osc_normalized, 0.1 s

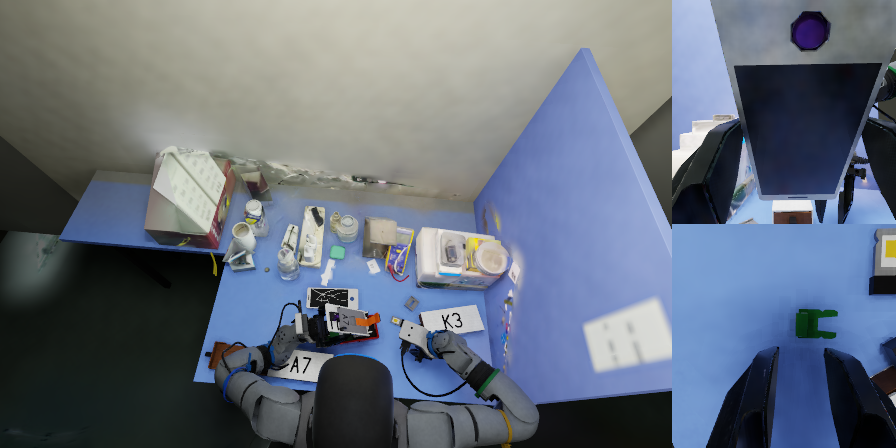R 193 -175 46, 12 32 -94, 93 -35 -1, 25. L 210 23 201, 18 -84 52, -98 -21 0, 64. Camera 6 42 1026, 50 2 -87, 8 -100 2

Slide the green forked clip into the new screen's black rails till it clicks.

[0.001, 0.003, -0.018, 0.000, 0.000, 0.000, 0.35, 0.000, 0.000, 0.000, 0.000, 0.000, 0.000, -0.28]
